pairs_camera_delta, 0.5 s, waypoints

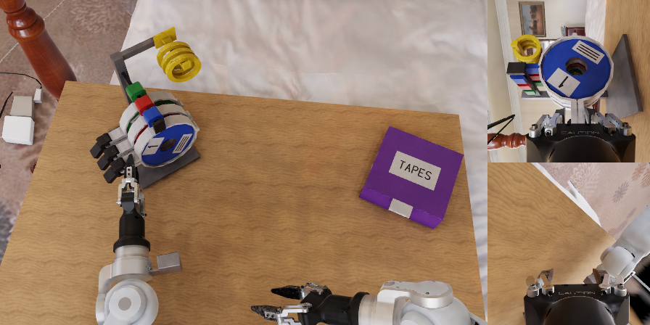R 40 249 865, -82 4 58, -56 22 -80, 69. L -232 1 992, -10 -88 47, 1 47 88, 33. Camera 1076, 0 -48 -88

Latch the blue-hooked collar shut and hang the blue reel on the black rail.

R: position x=+0 y=+0 z=+0 rotation rx=-0.1 ry=+0.5 rz=+0.0 grip=+1 | L: position x=+3 y=+25 z=-12 rotation rx=-0.3 ry=+0.0 rz=+0.1 grip=+5
